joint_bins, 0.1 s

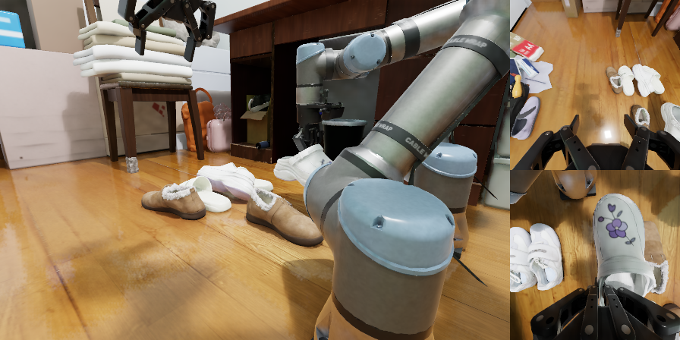R joints -54 -69 -130 -74 87 -140, 333 -158 168, -1 -7 -100, 7 99 -7, 9. L joints -44 -53 -111 -85 71 42, 371 280 414, 47 0 -88, 0 -100 -1, 88. Camera -64 522 339, 66 -71 -26, -73 -68 0

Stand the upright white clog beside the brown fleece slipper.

128 127 126 131 128 128 0 128 128 128 128 128 128 255
